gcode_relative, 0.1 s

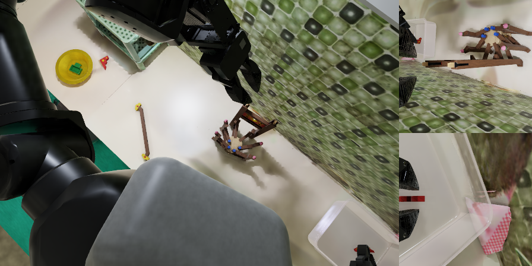R 339 -614 41, 63 -32 -71, -45 -89 0, 25. L 365 57 378, 16 -59 -79, 98 17 7, 24. Camera 160 37 851, 11 10 -99, 67 -74 0

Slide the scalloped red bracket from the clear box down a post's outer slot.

T1 G91 G1 X0.2 Y0.4 Z-0.1 A0.0 B0.0 C0.0 S24.2
T2 G91 G1 X0.0 Y0.0 Z0.0 A0.0 B0.0 C0.0 S25.0
